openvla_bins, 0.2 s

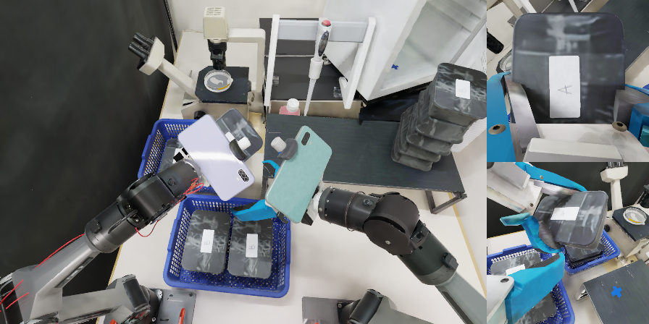R 19 59 631, -68 -15 72, 53 -78 33, 108. L -46 -34 701, 41 -32 86, 65 76 -3, 120. Camera 915, 0 -53 -85

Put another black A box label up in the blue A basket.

127 128 128 128 127 129 219 128 128 128 129 128 128 205
